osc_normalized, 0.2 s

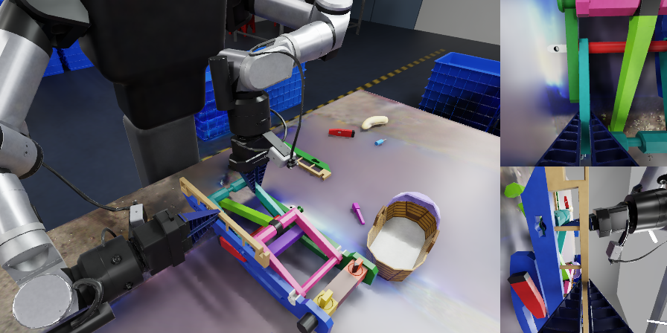R 363 -111 127, -4 100 -1, 2 1 100, 9. L 313 38 75, 19 0 -98, 4 -100 1, 12. Camera 720 -321 550, -61 51 -60, 64 77 0

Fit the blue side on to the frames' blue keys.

[0.000, 0.017, 0.001, 0.000, 0.000, 0.000, 1.00, 0.000, 0.000, 0.000, 0.000, 0.000, 0.000, 1.00]
